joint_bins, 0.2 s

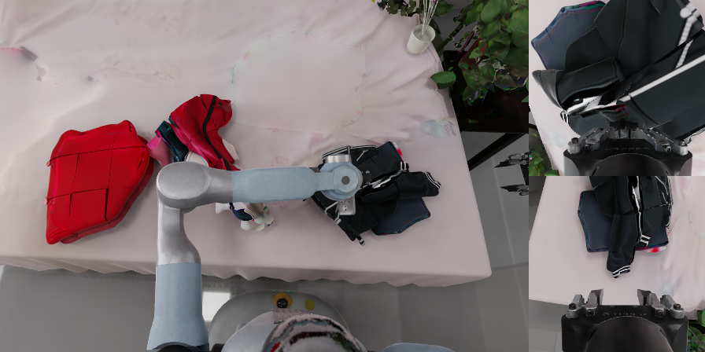R joints -59 -39 23 85 38 24 -69, 440 -507 340, 25 7 -96, 93 27 27, 49. L joints 147 83 -113 -88 21 0 56, 505 -221 131, 36 -41 -84, 7 91 -41, 10. Camera 122 59 1127, 35 1 -94, 4 -100 0

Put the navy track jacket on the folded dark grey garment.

128 128 128 128 128 128 128 124 128 128 128 128 128 128 128 0
